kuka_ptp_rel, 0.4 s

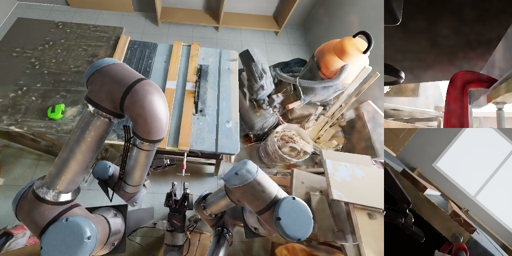R joints 39 -253 126 126 49 321, 139 12 -19, 99 -17 0, -13 -75 65, 60. L joints 50 -26 151 -125 -229 -90, 245 42 -66, 15 -99 0, 1 0 100, 46. Camera 74 4 751, 39 -8 -92, -8 -100 5

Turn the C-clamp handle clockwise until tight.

END
